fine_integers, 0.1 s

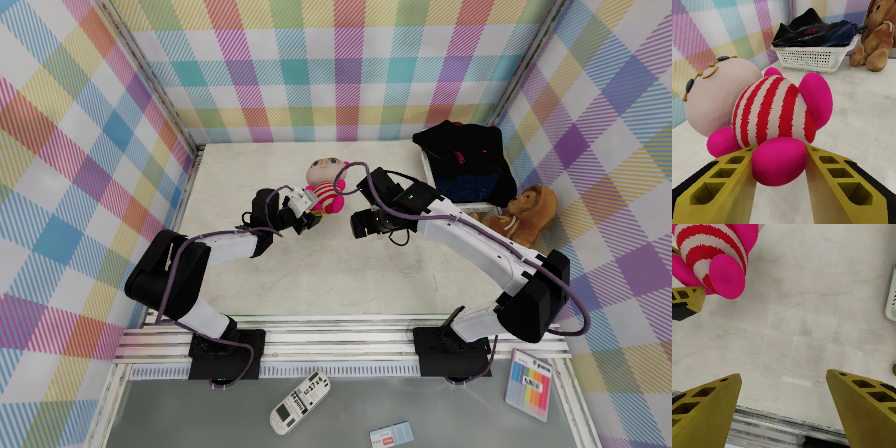R 270 -99 189, 38 14 -91, 26 -96 -3, 81. L 366 66 131, 58 -72 -38, -81 -57 -14, 40. Camera -108 0 849, 50 1 -87, -1 -100 -1
26993,-9852,18949,-29654,-3872,-6157,8084,36645,6626,13071,20036,-11625,14527,3982

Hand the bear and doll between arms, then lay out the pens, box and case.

27861,-15943,16422,-31666,1783,-6447,8138,41791,10985,12161,21964,-9636,15311,0
